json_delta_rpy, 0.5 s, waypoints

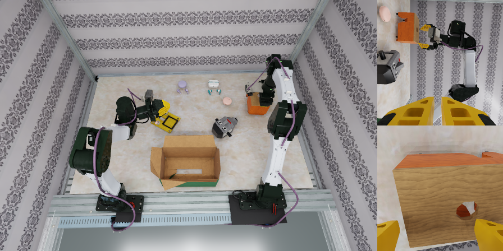R 478 -370 114, 11 0 -99, 99 -8 11, 68. L 370 96 213, 30 -95 -2, 3 -1 100, 6. Camera -151 2 956, 49 0 -87, -2 -100 -1

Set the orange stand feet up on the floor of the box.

{"right": {"position": {"x": -3.0, "y": 0.9, "z": -19.0}, "rotation": {"roll": 0.1, "pitch": 4.5, "yaw": 0.0}}}
